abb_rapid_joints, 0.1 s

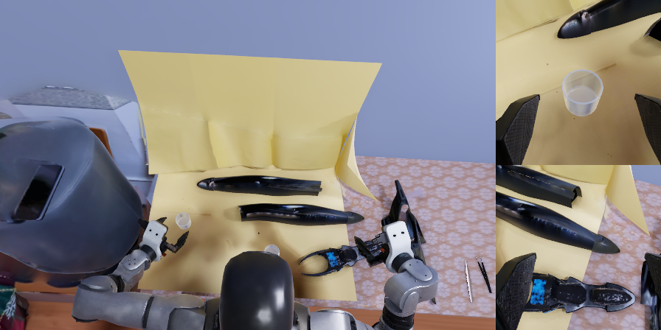R joints -2 -46 -48 -39 -3 81 83, 231 -276 182, 73 33 -60, 39 -92 -2, 82. L joints -33 97 -94 -7 -77 -44 -7, 248 236 69, 78 -42 -47, -46 -89 2, 74. Camera -23 21 1053, 44 2 -90, 7 -100 1
T_ROB_R: MoveAbsJ [-2.4,-45.5,-48.4,-38.8,-2.7,80.7,83.5], vmax, fine, tool0;
T_ROB_R: g_MoveTo 82.2;
T_ROB_L: MoveAbsJ [-33.4,96.7,-93.9,-7.4,-76.7,-44.2,-7.3], vmax, fine, tool0;
T_ROB_L: g_MoveTo 74.0;

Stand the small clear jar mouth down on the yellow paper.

T_ROB_L: MoveAbsJ [-33.4,97.0,-94.0,-7.6,-76.5,-43.8,-6.8], vmax, fine, tool0;
T_ROB_L: g_MoveTo 74.7;
